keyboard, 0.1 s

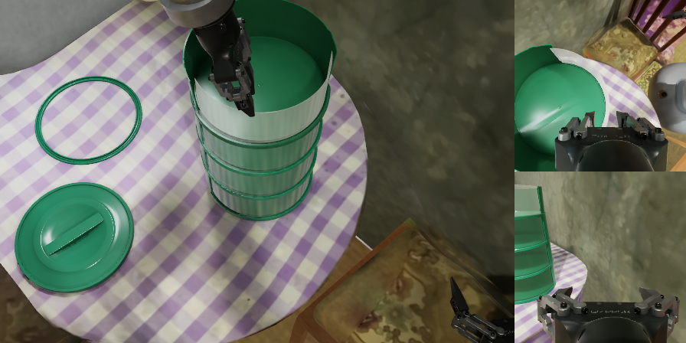R 336 757 237, -9 29 95, 100 3 9, 102. L -8 574 417, 26 97 0, 0 0 -100, 34. Camera 963, 0 88 47, 100 0 0

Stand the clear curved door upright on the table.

L> d1 f8
